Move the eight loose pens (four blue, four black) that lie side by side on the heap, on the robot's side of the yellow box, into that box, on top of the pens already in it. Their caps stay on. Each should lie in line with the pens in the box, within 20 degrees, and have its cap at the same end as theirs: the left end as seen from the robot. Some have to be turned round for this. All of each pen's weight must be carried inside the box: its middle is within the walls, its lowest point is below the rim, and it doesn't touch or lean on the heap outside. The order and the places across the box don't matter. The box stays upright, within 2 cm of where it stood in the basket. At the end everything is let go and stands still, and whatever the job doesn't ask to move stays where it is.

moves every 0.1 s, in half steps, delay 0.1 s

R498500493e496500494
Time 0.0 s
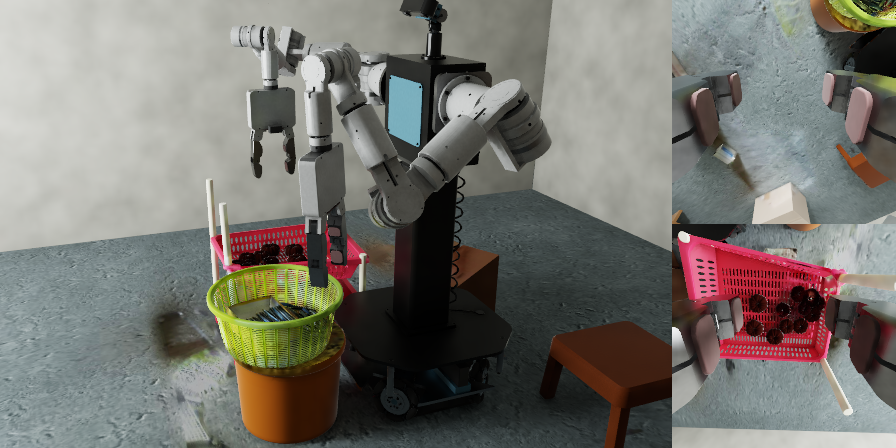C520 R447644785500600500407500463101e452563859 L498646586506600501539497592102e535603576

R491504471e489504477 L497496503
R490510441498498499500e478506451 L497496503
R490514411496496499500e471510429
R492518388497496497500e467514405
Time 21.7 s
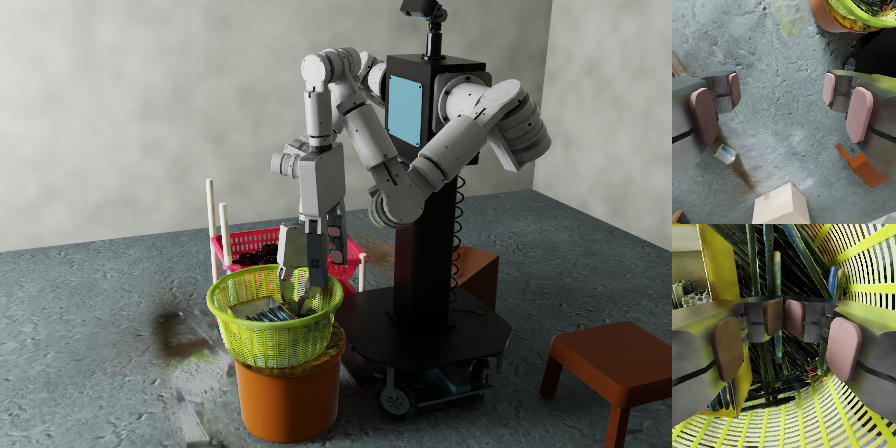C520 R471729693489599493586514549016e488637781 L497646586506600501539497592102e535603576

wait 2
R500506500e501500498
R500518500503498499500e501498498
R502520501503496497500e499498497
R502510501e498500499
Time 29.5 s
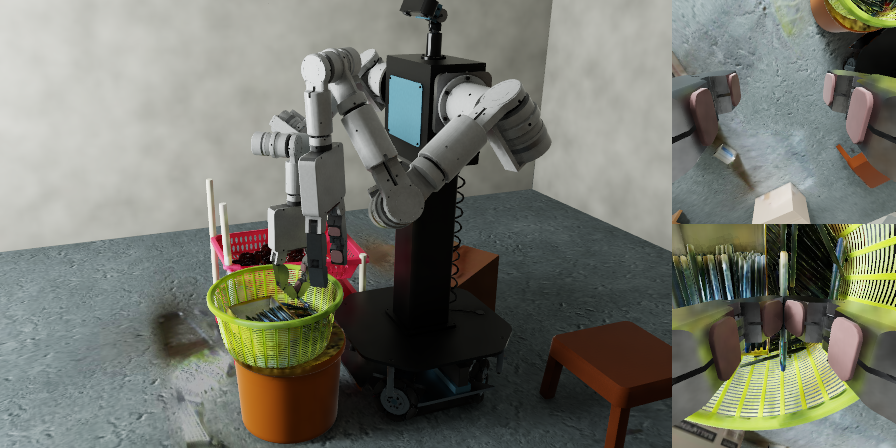C520 R468710678497600497585504552014e477612763 L497646586506600501539497592102e535603576

R382532439492502516500e498454471
R394526458494500517500e499460474
R432514477496500511500e499474487
R472504494e500488494
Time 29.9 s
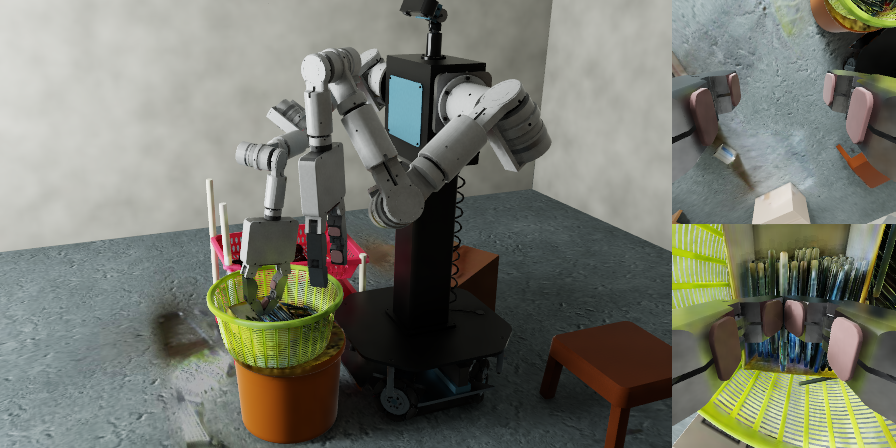C520 R446716667486599491584517551014e477604758 L497646586506600501539497592102e535603576

R494500498
hold
hold
hold
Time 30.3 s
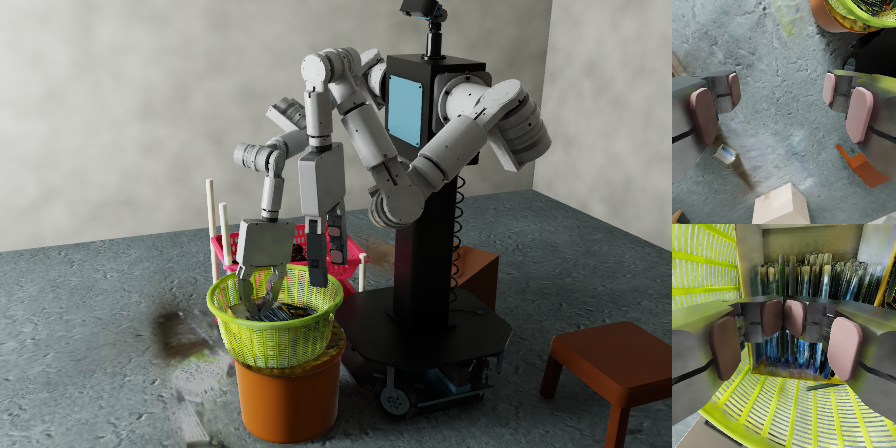C520 R444717666485598491584518551014e477603757 L497646586506600501539497592102e535603576

hold
hold
R500510500
R500522500
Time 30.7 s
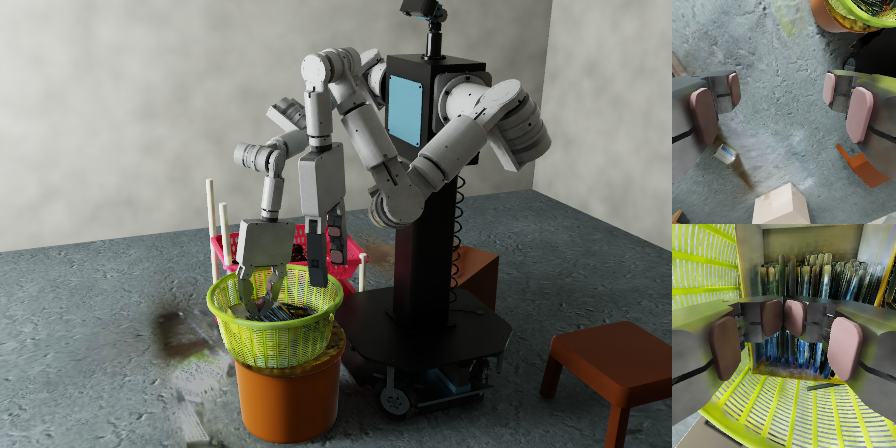C520 R443717666485598490584518551014e477603757 L497646586506600501539497592102e535603576

R502518501501500498511
R502508501501500498511
hold
R500498500
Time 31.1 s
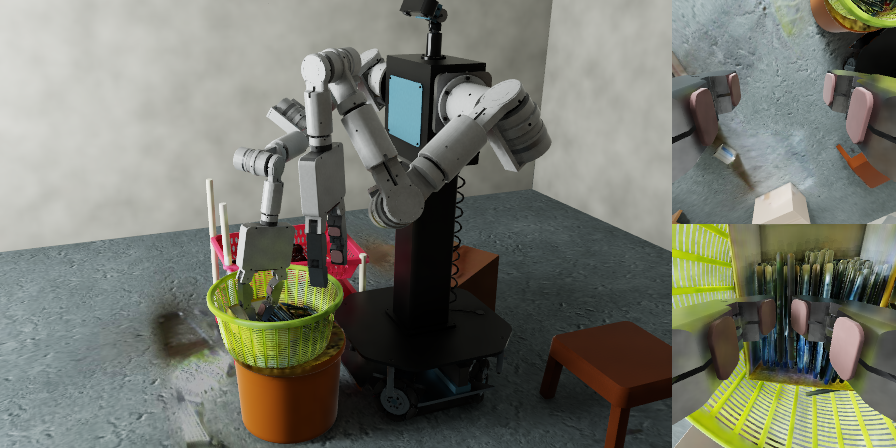C520 R444720666486599491584517551025e478603756 L497646586506600501539497592102e535603576

R500486500
R502478501
R510466508500500500492
R519458513501500496492
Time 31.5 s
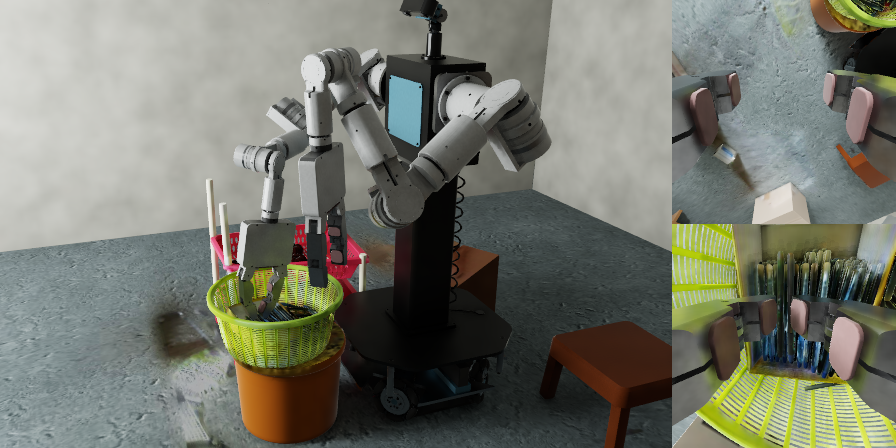C520 R445716666486599491584517552020e477602757 L497646586506600501539497592102e535603576

R534456523504500495500
R550454533505500493500
R561452537505498493500
R565448543505500491500
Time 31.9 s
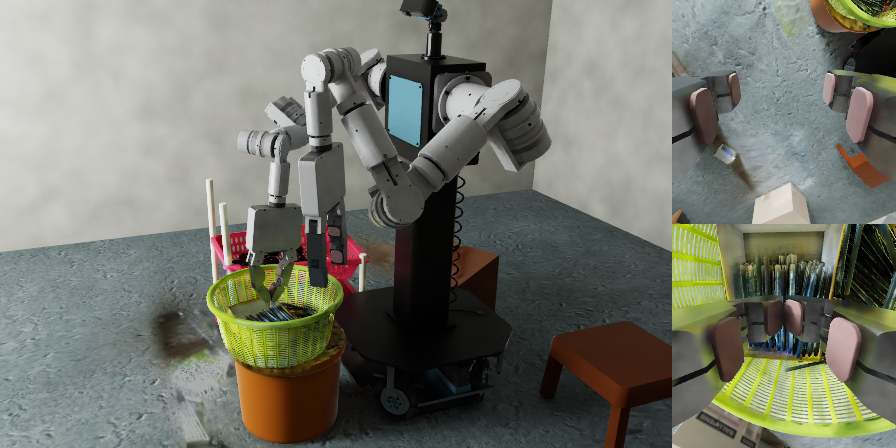C520 R454706672490599494584512552016e474603760 L497646586506600501539497592102e535603576

R569446543505500491500
R569446545505500491500
R569446543505500491500
R568446542505500491500
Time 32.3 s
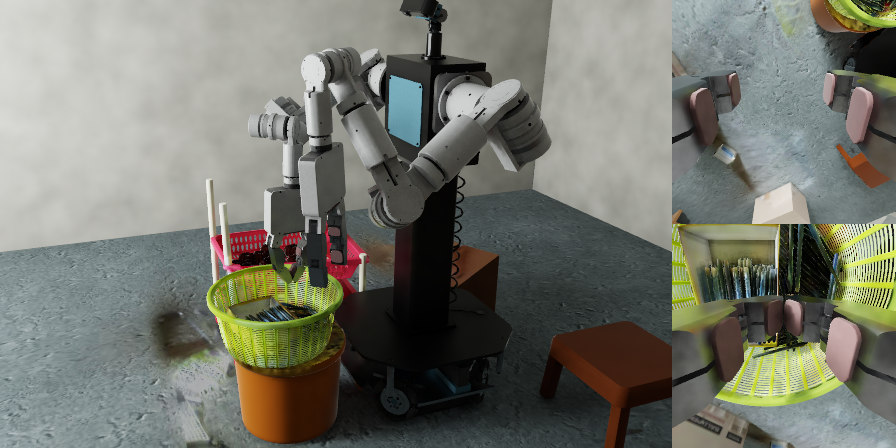C520 R469695682497600498585504553016e472604763 L497646586506600501539497592102e535603576

R538468523
R509492505e492492504
Re492492504
hold
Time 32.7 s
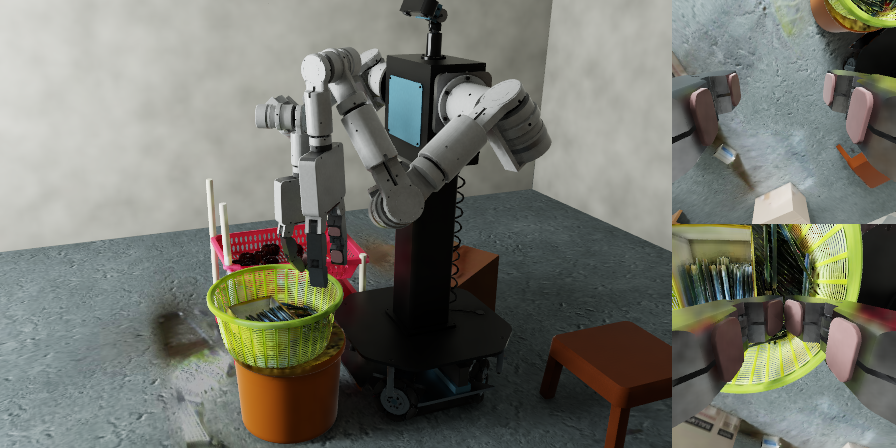C520 R476690686500600500585500553016e471604764 L497646586506600501539497592102e535603576

hold
hold
R501520498501502498500e504508500
R506574496503504492500e520530497
R518636503507506486500e538554495
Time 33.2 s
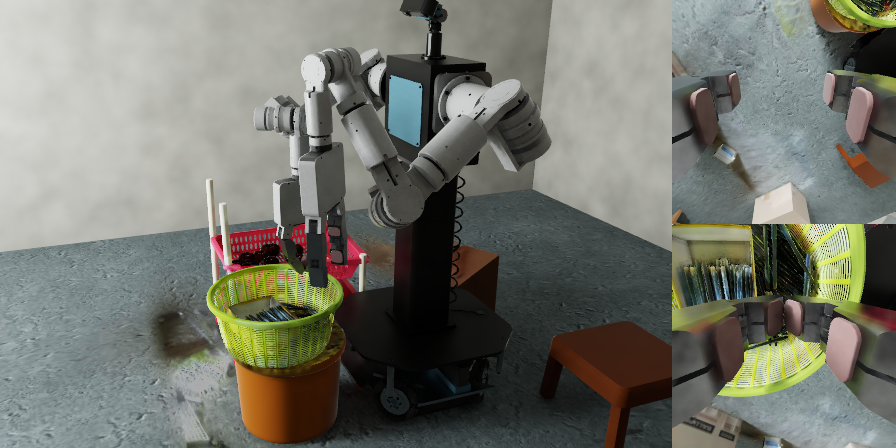C520 R476694685501600500586499552016e472605764 L497646586506600501539497592102e535603576

R535670521511504481500e549564495
R546662538511502483500e548558498
R539610534509502488500e532540501
R520546516504500495500e516514497
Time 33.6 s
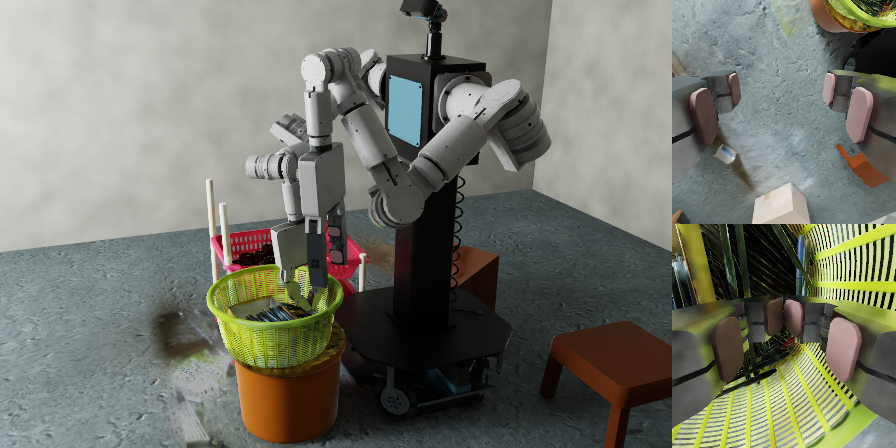C520 R481725690512599507586486549016e479616764 L497646586506600501539497592102e535603576

R506508500
hold
hold
hold
